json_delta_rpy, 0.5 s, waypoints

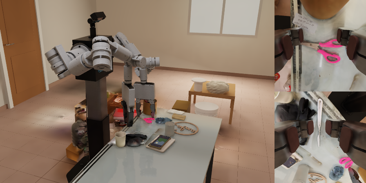R 342 -204 80, -1 0 -100, -61 79 1, 41. L 373 95 19, 0 18 -98, 100 4 1, 101. Camera 939 -1681 895, -32 88 -34, 94 34 0

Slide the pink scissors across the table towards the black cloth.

{"right": {"position": {"x": -0.1, "y": -0.1, "z": -0.2}, "grip": 0.40}, "left": {"position": {"x": 0.3, "y": -2.9, "z": -1.1}, "rotation": {"roll": -0.2, "pitch": 0.2, "yaw": -0.1}, "grip": 0.99}}
